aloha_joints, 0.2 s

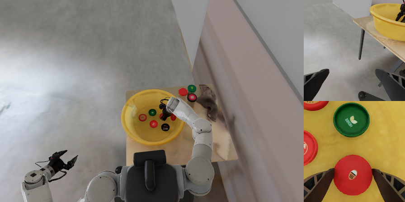R joints -21 -66 -5 -45 42 33 40, 557 -137 18, 17 29 -94, 86 -50 0, 66. L joints 155 -43 -150 -93 -41 6 -62, 253 505 185, 70 -41 -58, -49 -87 2, 82. Camera -124 -9 1301, 55 -3 -84, -9 -100 -3
[2.704, -0.757, -2.616, -1.623, -0.713, 0.106, -1.086, 1.00, -0.368, -1.154, -0.093, -0.780, 0.736, 0.567, 0.701, 0.80]

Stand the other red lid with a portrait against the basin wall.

[2.704, -0.757, -2.616, -1.623, -0.713, 0.106, -1.086, 1.00, -0.351, -1.167, -0.117, -0.790, 0.703, 0.564, 0.699, 0.71]
